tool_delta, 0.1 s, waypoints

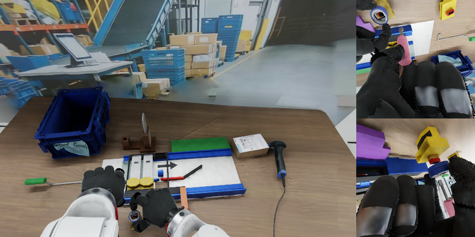R -131 617 200, -80 56 -19, 23 1 -97, 30, tips -16 -120 191, -13 -168 192, -19 -128 102, 4 -122 105, 16 -120 95. L -169 513 224, 16 97 16, -53 -5 84, 16, tips -11 119 192, -17 152 194, -21 118 118, -1 113 120, 10 115 110. Camera 684, 0 71 70, 100 1 0

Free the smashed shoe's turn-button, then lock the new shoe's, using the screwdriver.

R499499500499499499488t499500500i499499500 L498495501501499499484t499500500i500501500m500500500r500500500
